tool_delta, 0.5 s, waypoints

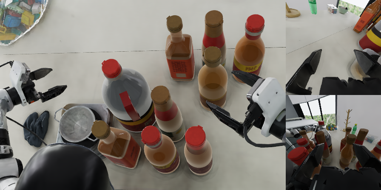R 39 579 249, -74 14 66, 66 1 75, 72. L -392 756 400, 73 41 55, 66 -19 -73, 82. Camera 840, -18 90 39, 98 19 0

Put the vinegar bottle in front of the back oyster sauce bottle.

R504410459530499495502
